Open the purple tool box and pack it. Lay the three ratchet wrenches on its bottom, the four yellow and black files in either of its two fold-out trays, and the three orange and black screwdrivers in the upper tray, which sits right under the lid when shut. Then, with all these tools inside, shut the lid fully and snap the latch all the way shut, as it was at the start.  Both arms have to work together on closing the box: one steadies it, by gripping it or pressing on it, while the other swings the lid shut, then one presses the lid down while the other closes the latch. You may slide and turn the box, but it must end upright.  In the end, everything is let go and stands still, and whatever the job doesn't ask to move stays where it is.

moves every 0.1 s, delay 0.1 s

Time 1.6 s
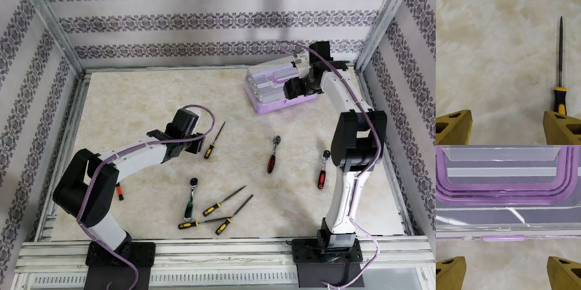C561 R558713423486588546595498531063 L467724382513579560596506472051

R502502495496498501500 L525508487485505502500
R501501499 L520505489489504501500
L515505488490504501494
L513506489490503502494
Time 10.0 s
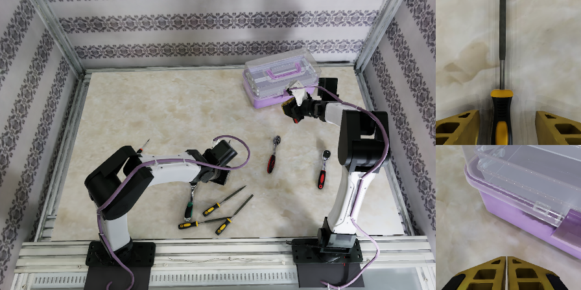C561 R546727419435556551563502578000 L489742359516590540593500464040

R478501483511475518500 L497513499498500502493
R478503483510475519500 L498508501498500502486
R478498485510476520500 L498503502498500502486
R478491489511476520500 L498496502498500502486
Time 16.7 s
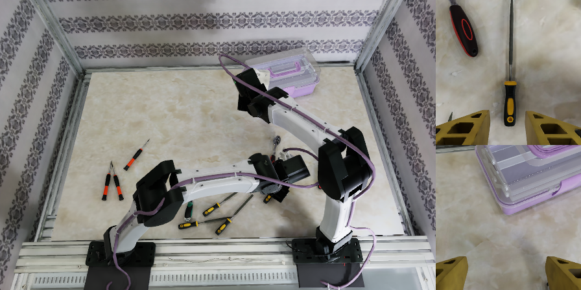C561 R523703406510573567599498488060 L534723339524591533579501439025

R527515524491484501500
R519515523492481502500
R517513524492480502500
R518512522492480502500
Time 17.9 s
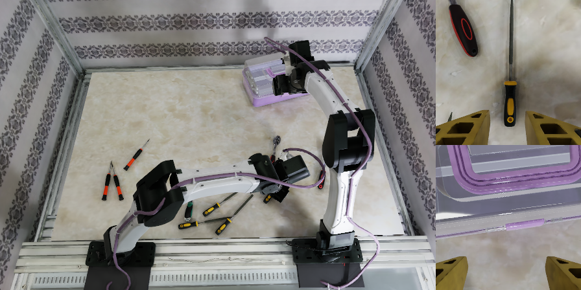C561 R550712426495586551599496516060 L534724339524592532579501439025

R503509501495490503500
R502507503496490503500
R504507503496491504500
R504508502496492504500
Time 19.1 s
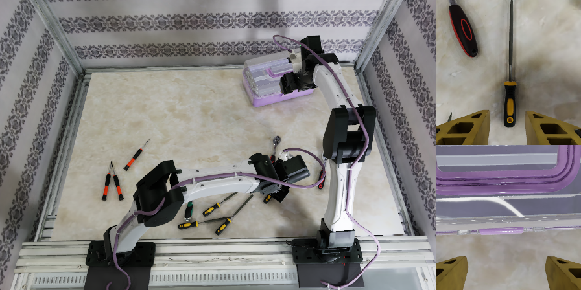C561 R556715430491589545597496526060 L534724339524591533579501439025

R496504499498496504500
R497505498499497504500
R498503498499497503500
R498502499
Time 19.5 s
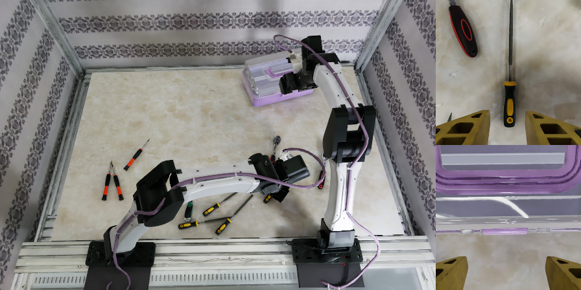C561 R556715430488589544596499528060 L534724339524591533579501439025

R499503499
R499502499
R500503499
R500503499
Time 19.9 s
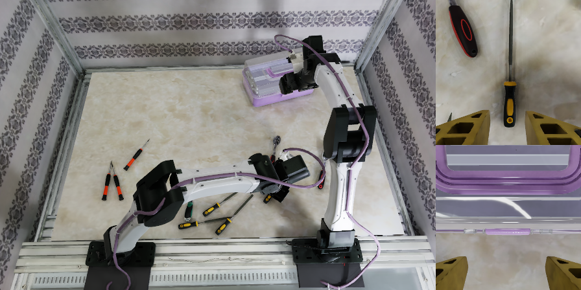C561 R555715430486589543595501530060 L534724339524591533579501439025

R500503499
R500503499
R500502499
R500502499
R500502499
R499507505
R498512511
R497515515
R496509518
R496498518504500500500
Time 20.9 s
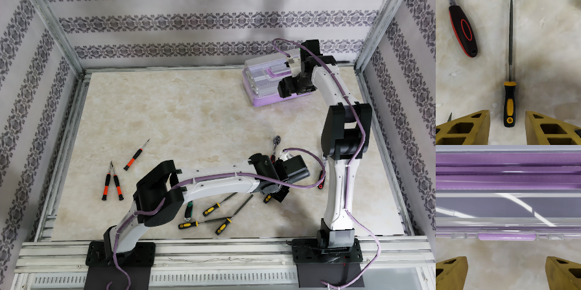C561 R555724431486591538595502530060 L534724339524591533579501439025

R496491517506500500500
R497490515506500500500
R497493513506500500500
R497495513506500500500
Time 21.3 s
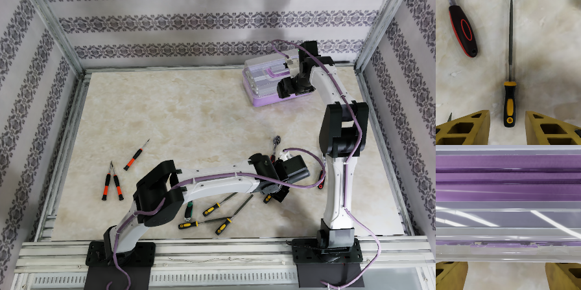C561 R555725432486591538595502530060 L534724339524591533579501439025

R497497512505500500500
R497500511505500500500
R497499511505500500500
R497498511505500500500
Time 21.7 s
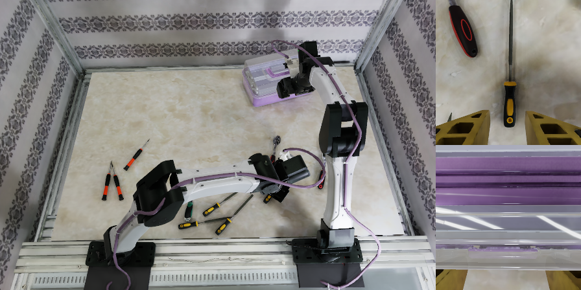C561 R555726433486591539595502530060 L534724339524591533579501439025

R497497510505500500500
R497497509504500500500
R497497509504500500500
R497497509504500500500
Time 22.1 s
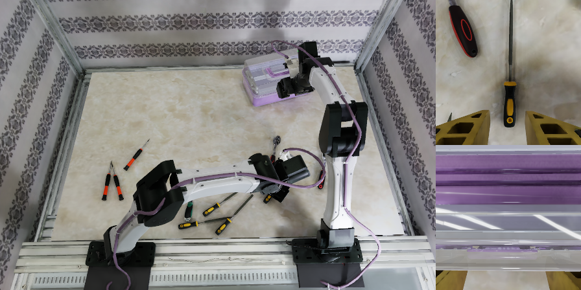C561 R555726433486591540595502530060 L534724339524591533579501439025

R498496508504500500500
R499495507504500500500
R499496505
R500497503
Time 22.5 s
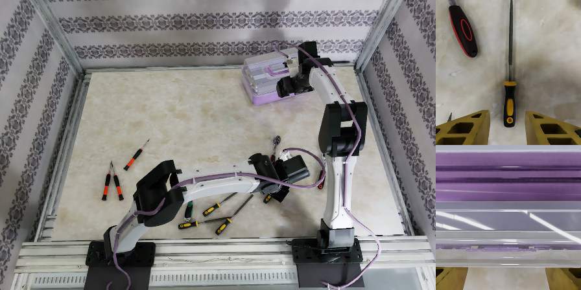C561 R555726435486590542595501530060 L534724339524591533579501439025

R500498501
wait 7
R499492497501500500500
R497485496503501501500
R497481497503500501500
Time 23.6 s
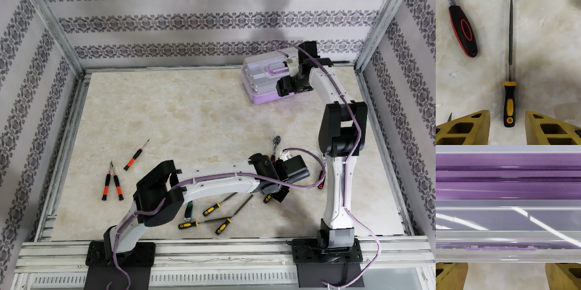C561 R555727435486589543595501530060 L534724339524591533579501439025

R497473498504500501500
R497468503505500501500
R496468505505500500500
R495470507505500500500
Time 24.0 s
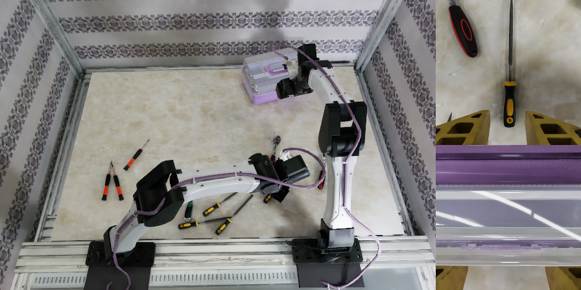C561 R555728435486589542595501530060 L534724339524591533579501439025

R495474508504501501500
R496482505
R496489504
R497494501
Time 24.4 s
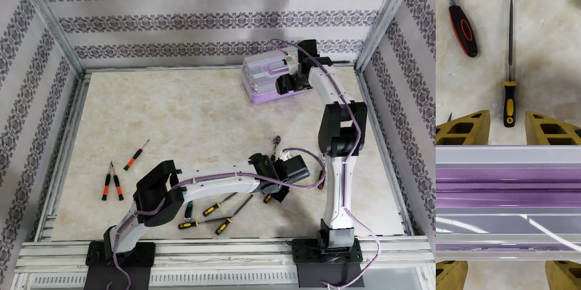C561 R554724437485588545595500530060 L534724339524591533579501439025

R497496501
R497499501
R498500501
R498501501
R498502499
R498502499
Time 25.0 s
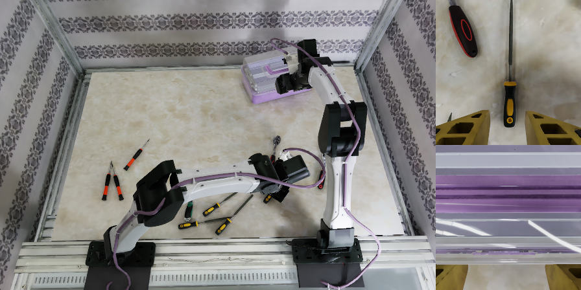C561 R554724438485587546595500530060 L534724339524591533579501439025

R498502499
R498502499
R498502499
R498502499
R498502499
R498502499
R499502499
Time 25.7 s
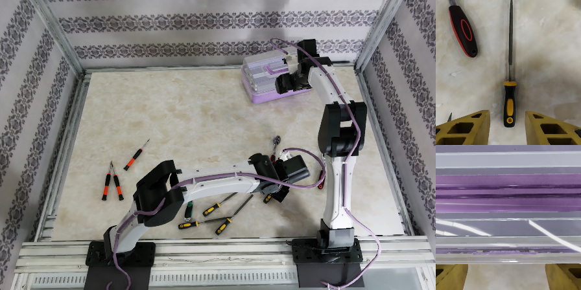C561 R553724438485587546596501529060 L534724339524591533579501439025

R499502499
R500502499
R501502499
R500502499
R501502499
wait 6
R500501501
R500502502
R500502502500499499493
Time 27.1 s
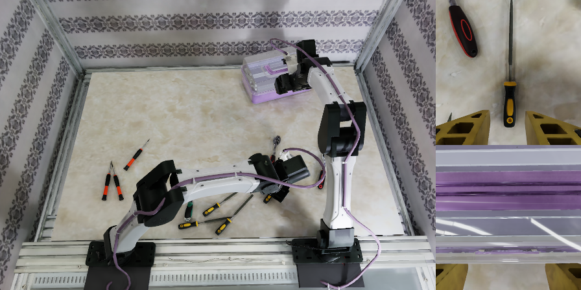C561 R553724437485588546596501529060 L534724339524591533579501439025

R500501502500499499493
R500500502500499500486
R499500502500500500486
R499500502500500500486
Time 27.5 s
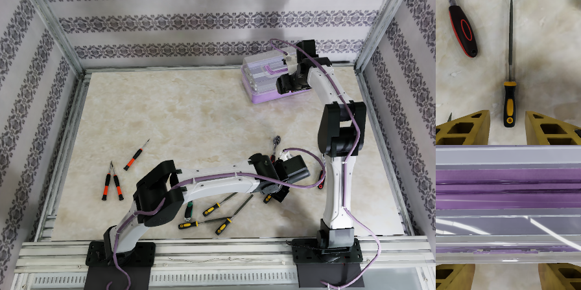C561 R553724437486588546596501529047 L534724339524591533579501439025

R500500501500499500486
R500500501500499500493
R500500501500499500493
R500500501500500500493
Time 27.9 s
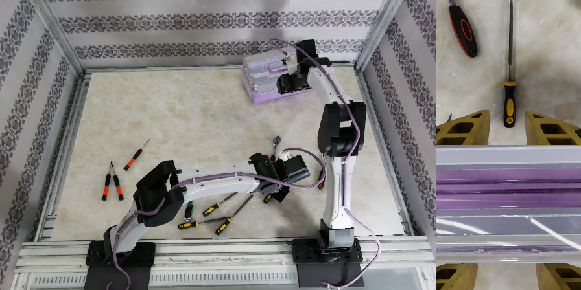C561 R553724438486588546596501529045 L534724339524591533579501439025

hold
hold
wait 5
R497502494504495501490 L495499506508502503500
R495503488508489502490 L490498511515503506500
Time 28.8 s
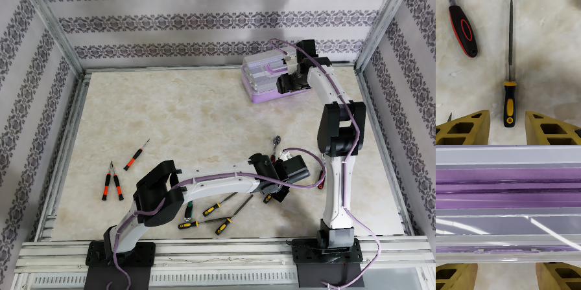C561 R553724438485587546596501529045 L534724339524591533579501439025

R492504481512484504490 L485497516522505509500
R489503476513479505490 L480496517525506512500
R486502474514475506490 L480491517527507513500
R483502472514473507490 L482484519528507511500
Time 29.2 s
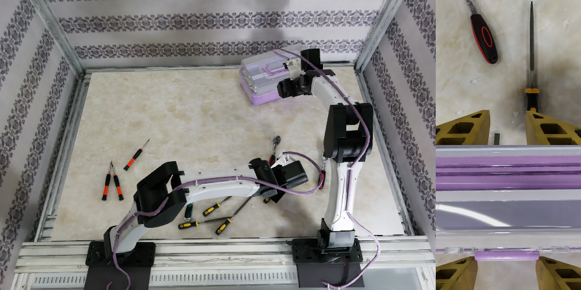C561 R553725435475578557592500539045 L530727344515586549575522438025

R481501471514472508490 L482479520529507510500
R480501470513472508490 L481476521529507510500
R479501469513471509490 L483472521530507509500
R478501468512471510490 L484472520530507509500
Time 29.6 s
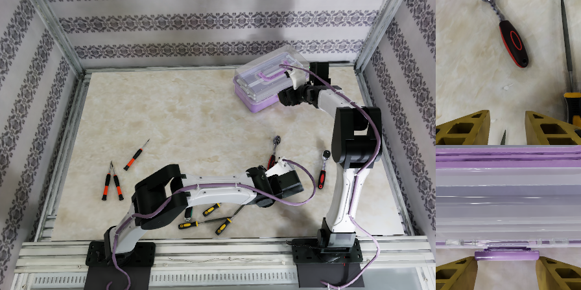C561 R551725431459568561584501555045 L525727348510576565568543440025

R478501467512471511490 L484472520530507509500
R477501466512472512490 L485472519531507509500
R477501467511472513490 L486471519531507509500
R477501468510472514490 L487469519531507508500
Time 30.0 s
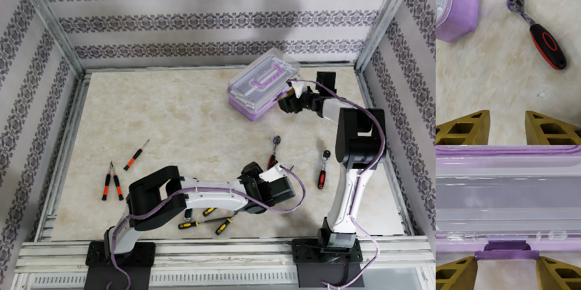C561 R547726426440555558570501572045 L519726353507559581556565448025

R476501471510472516490 L488467519531506507505
R476501472510472517490 L488466519531506506505
R476501472510472518490 L488465520531505506500
R478501472509473519490 L487463520531505505500
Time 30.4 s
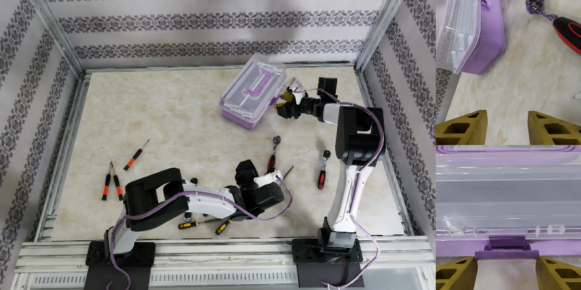C561 R542727422422541547552501585045 L515726357509538592541583461029

R478501474508474519490 L486462523531504505500
R479500477507474519490 L484467523531503505500
R479500478505475520490 L488476516523501504500
R479499479504475520490 L490482508515500502500
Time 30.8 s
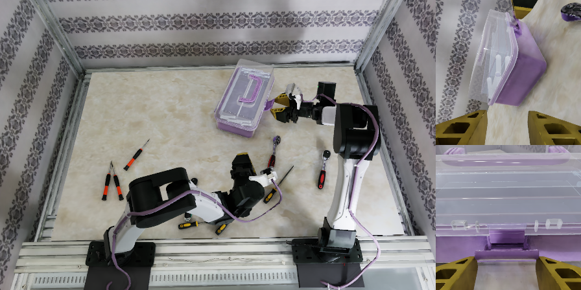C561 R537728418408523531532501595045 L512720363514514598532593482029

R480498479502481515490 L493481503509500499500
R480497480501487510490 L493486501505499498500
R484496483500492506490 L492494501503499499500
R490496485500494504490 L492497501
